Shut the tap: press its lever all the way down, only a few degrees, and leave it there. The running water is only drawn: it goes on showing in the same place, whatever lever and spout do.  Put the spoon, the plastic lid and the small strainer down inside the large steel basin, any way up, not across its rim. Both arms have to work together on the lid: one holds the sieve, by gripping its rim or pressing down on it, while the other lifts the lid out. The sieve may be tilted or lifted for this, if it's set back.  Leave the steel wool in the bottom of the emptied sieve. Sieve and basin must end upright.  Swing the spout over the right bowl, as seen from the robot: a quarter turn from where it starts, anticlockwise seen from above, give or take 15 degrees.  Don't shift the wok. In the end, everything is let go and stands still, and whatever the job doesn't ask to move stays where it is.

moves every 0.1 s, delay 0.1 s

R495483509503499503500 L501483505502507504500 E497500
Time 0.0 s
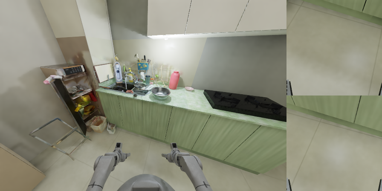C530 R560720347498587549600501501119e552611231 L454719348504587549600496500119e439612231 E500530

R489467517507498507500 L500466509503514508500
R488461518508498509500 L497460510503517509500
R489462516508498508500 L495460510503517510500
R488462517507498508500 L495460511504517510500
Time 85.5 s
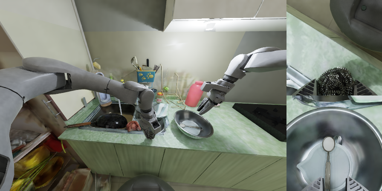C530 R600600364474596507525500597029e628512275 L512630342514599508411516458048e424510320 E500530

L496466544506499499500e500473491
L497466547506499499500
L497467545506499499500
L497467544506499499500
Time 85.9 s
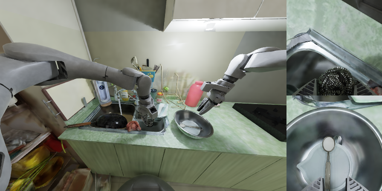C530 R600600364474596507525500597029e628512275 L510618359515598514412520457048e424501317 E500530

L497467545506499499500e506480493
L496467545506499499500e509479493
L497465545506499499500
L497466544506499499500
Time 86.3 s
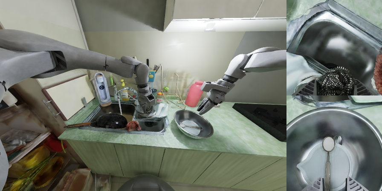C530 R600600364474596507525500597029e628512275 L508606376516596521413523457048e426496315 E500530

L499479526504500499500
L501491510e504494498
L501496504e504495498
L502496503
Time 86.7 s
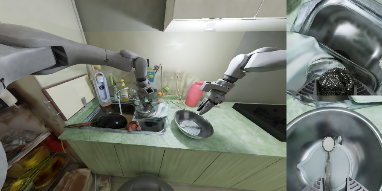C530 R600600364474596507525500597029e628512275 L507600384516596525413526458048e427494314 E500530

L502497502
L501497502
L501498502
L501498501
hold
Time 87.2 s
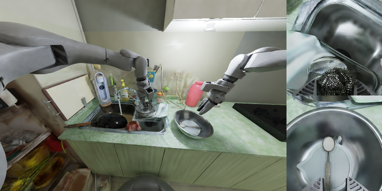C530 R600600364474596507525500597029e628512275 L507599385516595525413526458047e428493314 E500530

hold
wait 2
L501503506e504504503
L503513523502499500500e510513510
L504528543505499501500e517527518
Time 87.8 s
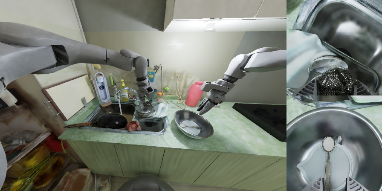C530 R600600364474596507525500597029e628512275 L508600388516595526413527458047e429495315 E500530

L503544555507499502500e523540523
L499559556506498503500e528550523
L495569549505498504500e530556521
L492574538503498504500e529557515
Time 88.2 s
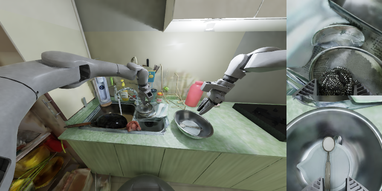C530 R600600364474596507525500597029e628512275 L507616412513592537414528459047e438509323 E500530

L489573524502499505500e527552510
L489562512501499505500e521542505
L493540503500499503500e514527502
L498518499e506512500
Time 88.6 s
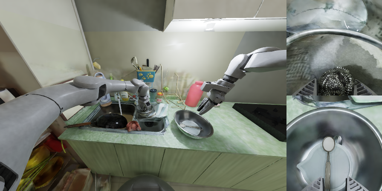C530 R600600364474596507525500597029e628512275 L503640422506591541413525458047e447527327 E500530

L499505500
L498502501
L498501501
hold
hold
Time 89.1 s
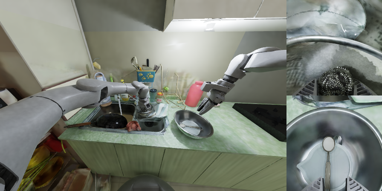C530 R600600364474596507525500597029e628512275 L503643422506591540413524457047e449529327 E500530

hold
L500500501500500500515
L500500500500500500515
L500500500500500500509
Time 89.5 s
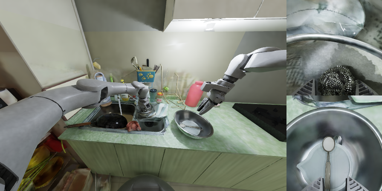C530 R600600364474596507525500597029e628512275 L502643422505591541413524457056e449530327 E500530

hold
hold
hold
hold
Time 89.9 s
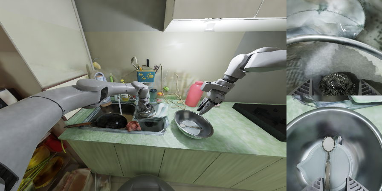C530 R600600364474596507525500597029e628512275 L502643422505591540413524458060e448529326 E500530

L498479491
L497458482
L494445482500499499495
L492445483501499498495
L488445487502498496492
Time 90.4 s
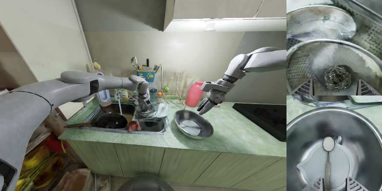C530 R600600364474596507525500597029e628512275 L502628415506591540412524458057e438520325 E500530

L485445490502497495492e466465485
L482444493503497494492e467465481
L482442496504497493492
L478445499504496493492
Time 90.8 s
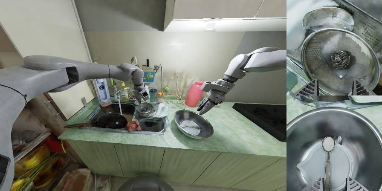C530 R600600364474596507525500597029e628512275 L497607410512589544416532457044e424508319 E500530

L475447502504496493492
L469454509503497493492
L464460514503497492492e475485478
L460465520503497492492e479488480
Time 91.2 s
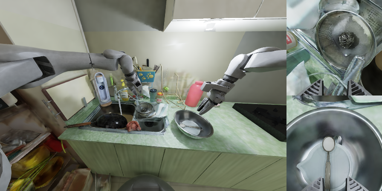C530 R600600364474596507525500597029e628512275 L487587412519585549421543455031e412502311 E500530

L458465525503497493492
L459469525502497493492
L460469524503497493492
L460470524503497493492
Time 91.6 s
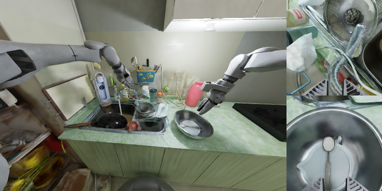C530 R600600364474596507525500597029e628512275 L470574422524581553427552455017e405499305 E500530

L461470524503498493493
L461470524503498493495
L461471523502497493495
L479484513501499496495
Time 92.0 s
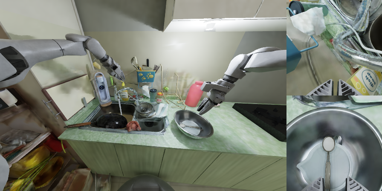C530 R600600364474596507525500597029e628512275 L453562433529576558434560454003e404499304 E500530

L497495503
L504499499
L503499500
L504499499500500499506
